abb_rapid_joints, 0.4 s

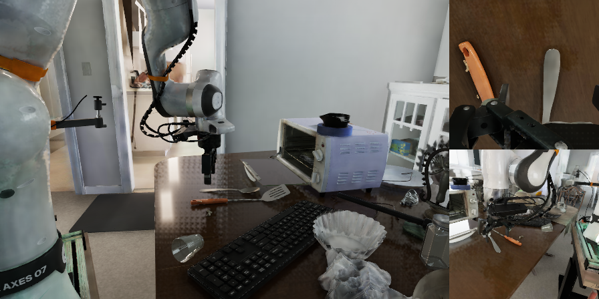R joints 16 24 16 -124 -14 148 78, 472 306 47, 1 0 -100, 59 81 1, 90. Camera 93 -439 394, 49 83 -28, 86 -50 1
MoveAbsJ [16.0,24.2,16.2,-124.5,-14.1,147.7,78.0], vmax, fine, tool0;
g_MoveTo 89.6;

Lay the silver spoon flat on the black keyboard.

MoveAbsJ [14.3,26.3,15.4,-121.2,-13.5,146.1,74.4], vmax, fine, tool0;
g_MoveTo 49.6;
